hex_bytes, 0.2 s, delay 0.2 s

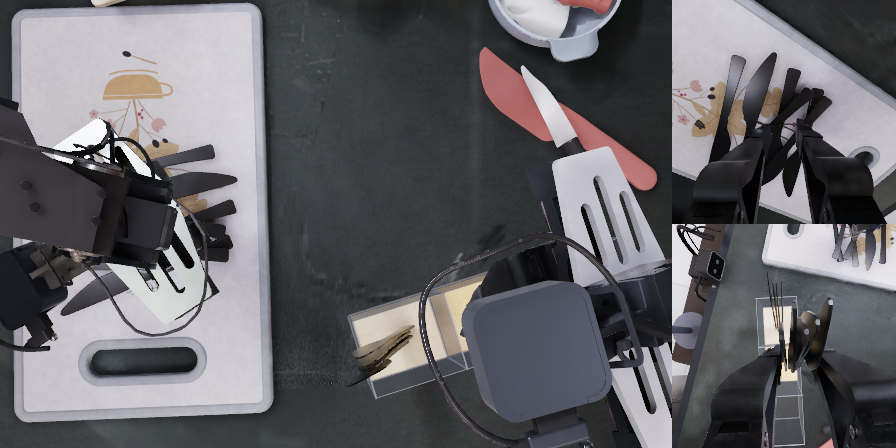R 101 459 -24, -51 84 -17, -30 1 95, 18. L -121 654 50, 1 100 1, 55 0 -83, 20. Camera 709, 2 100 7, 100 -2 0

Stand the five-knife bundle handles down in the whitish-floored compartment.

800800800800800800FFF8138138417FA8059EBB17
